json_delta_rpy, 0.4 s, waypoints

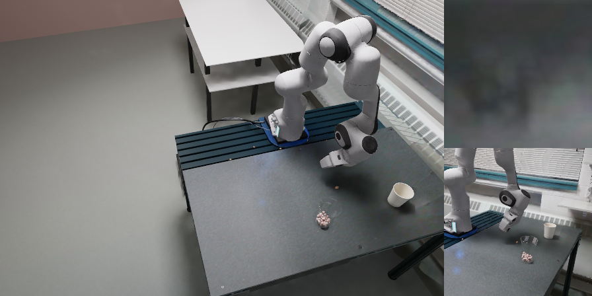R 280 118 53, -40 1 -92, -4 -100 1, 9. Camera 973 -642 1151, -64 17 -75, 26 96 0

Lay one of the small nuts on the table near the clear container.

{"arm": {"position": {"x": 68.8, "y": -86.7, "z": -15.2}, "rotation": {"roll": 0.3, "pitch": 0.2, "yaw": -20.2}, "grip": 0.08}}
